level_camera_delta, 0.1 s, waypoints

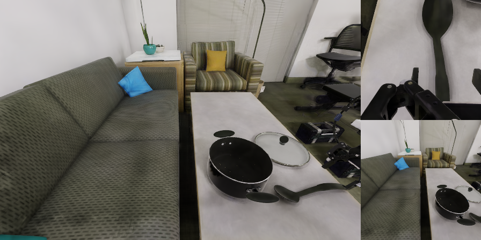R 508 428 296, -54 84 -5, -11 -1 99, 73. Camera 526, -1 55 84, 100 1 0

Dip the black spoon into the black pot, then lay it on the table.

R519530510498499501494
